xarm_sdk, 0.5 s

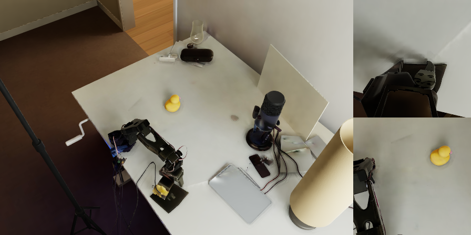R 67 -262 12, -1 -1 -100, 40 -92 1, 40. Camera -221 -714 1097, 33 51 -79, 84 -54 1
arm.set_servo_cartesian([66.8, -262.0, 12.5, 179.6, 0.6, 23.7])
arm.set_gripper_position(296)

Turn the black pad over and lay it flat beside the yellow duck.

arm.set_servo_cartesian([22.3, -282.7, 11.6, 179.8, 0.7, 21.7])
arm.set_gripper_position(295)
